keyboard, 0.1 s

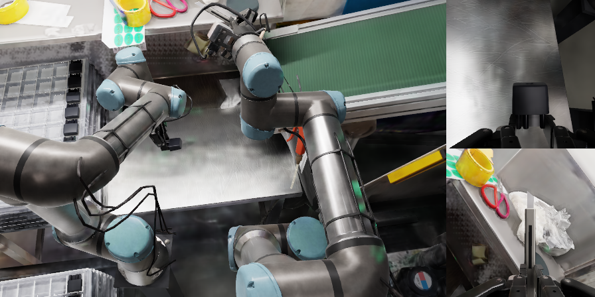R 21 683 786, -18 37 91, 52 -75 40, 12. L -191 1060 666, 22 92 -34, 0 -35 -94, 37. Camera 1190, 0 85 52, 100 0 0

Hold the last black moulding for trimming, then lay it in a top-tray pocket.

R> x12 L> a5 r8 s6 k2 q4 x36
